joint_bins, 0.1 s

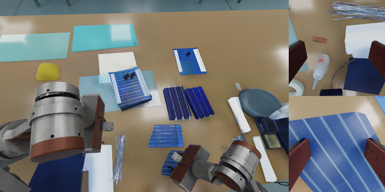R joints 117 -96 -125 -96 14 109 -8, 313 -50 18, 14 16 -98, 76 -65 0, 62. L joints -129 -76 148 -117 -47 119 13, 420 249 168, 1 -1 -100, -100 0 -1, 71. Camera 311 125 676, 44 -6 -89, -4 -100 5

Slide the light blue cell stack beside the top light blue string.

127 128 129 127 128 128 131 189 128 128 128 128 128 128 128 212
